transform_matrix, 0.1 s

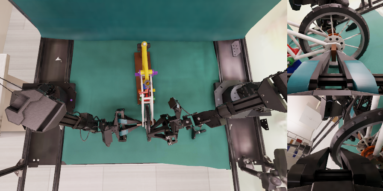R -168 -14 146, -27 95 -17, 61 2 -79, 17. L -126 39 85, 6 -100 -1, -91 -5 -41, 8. Camera -150 25 793, 22 -2 -97, 0 -100 2
right matrix: 0.750 0.606 -0.265 -0.168 0.317 0.023 0.948 -0.014 0.581 -0.795 -0.175 0.146; gripper: 0.017
left matrix: -0.407 -0.911 0.061 -0.126 -0.035 -0.051 -0.998 0.039 0.913 -0.408 -0.011 0.085; gripper: 0.008

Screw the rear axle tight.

right matrix: 0.750 0.606 -0.265 -0.168 0.316 0.024 0.948 -0.014 0.581 -0.795 -0.174 0.146; gripper: 0.000
left matrix: -0.616 -0.785 0.072 -0.126 -0.048 -0.054 -0.997 0.033 0.787 -0.618 -0.004 0.085; gripper: 0.000
